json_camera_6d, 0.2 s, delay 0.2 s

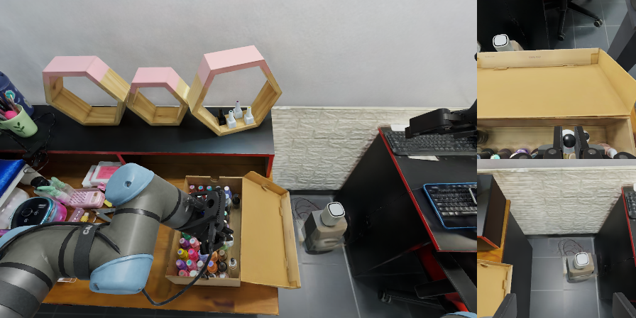R 370 -48 440, 1 13 99, 100 2 -1, 88. L -28 198 594, 54 51 67, -4 81 -59, 14. Camera 791, -1 -59 -80
{"right": {"position": [0.370, -0.048, 0.440], "rotation": [0.020, -0.992, 0.126, 1.000, 0.019, -0.010], "gripper": 0.088}, "left": {"position": [-0.028, 0.198, 0.594], "rotation": [0.842, -0.293, -0.453, -0.037, 0.807, -0.590], "gripper": 0.014}}

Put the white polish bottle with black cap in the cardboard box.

{"right": {"position": [0.370, -0.048, 0.440], "rotation": [0.020, -0.992, 0.126, 1.000, 0.018, -0.010], "gripper": 0.088}, "left": {"position": [-0.020, 0.235, 0.642], "rotation": [0.842, -0.292, -0.454, -0.039, 0.805, -0.591], "gripper": 0.000}}
